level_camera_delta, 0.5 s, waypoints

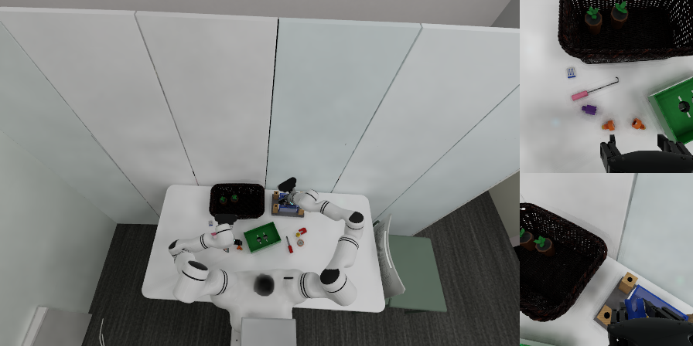R 141 1332 619, -26 87 41, 83 -1 55, 29. L -122 1333 376, 0 99 17, 100 0 -3, 62. Camera 1462, 1 86 50, 100 -1 0

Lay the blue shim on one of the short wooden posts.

R478510539500510502471 L500500500500500500500
